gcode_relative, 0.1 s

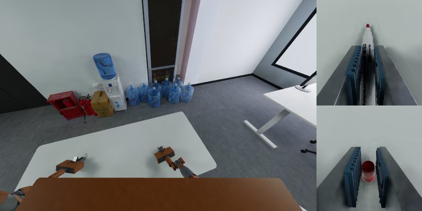R 471 -13 29, 71 32 -62, 41 -91 0, 14. L 380 702 17, 70 -8 -71, -12 -99 0, 11. Base. Camera 59 0 1025, 71 0 -70, 0 -100 0

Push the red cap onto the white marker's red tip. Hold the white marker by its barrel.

T1 G91 G1 X-0.1 Y0.5 Z0.1 A0.0 B0.0 C0.0 S0.0
T2 G91 G1 X0.3 Y-0.3 Z0.2 A0.0 B0.0 C0.0 S0.0
